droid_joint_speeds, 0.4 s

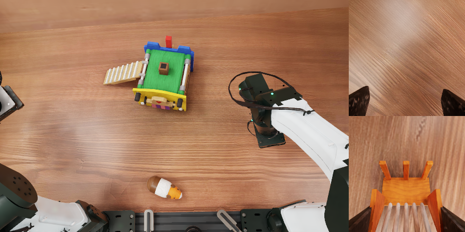R joints 16 92 53 -55 22 100, 247 -243 55, 4 -35 -94, -99 -10 0, 57. L joints 39 101 82 -57 1 0, 293 485 152, 20 16 -97, 64 -77 0, 72. Camera 50 10 786, 33 3 -94, -1 -100 -4

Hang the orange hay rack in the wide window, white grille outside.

[0.11, 0.06, 0.45, -0.35, -0.07, -0.46, 0.82, 0.00, 0.00, 0.00, 0.00, 0.00, 0.00, 0.21]
